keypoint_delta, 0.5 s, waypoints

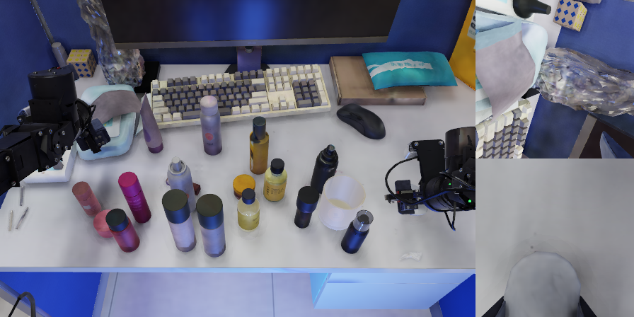R 342 658 394, -2 90 44, 100 0 5, 49. L -311 549 562, -15 49 86, -30 -85 43, 87. Camera 710, -1 80 60, 100 1 0

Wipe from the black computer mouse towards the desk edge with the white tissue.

R486499589546502497462502491 L500500500499496502501504498
